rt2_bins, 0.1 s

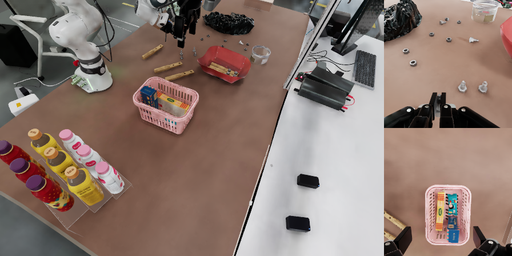R 557 -542 461, -1 0 -100, 6 -100 0, 91. L 242 55 81, 65 50 -58, 60 -80 -2, 10. Camera 847 -1137 852, -22 55 -80, 89 45 6

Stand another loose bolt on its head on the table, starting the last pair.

0 128 128 128 128 128 128 0 128 128 122 129 128 128 254
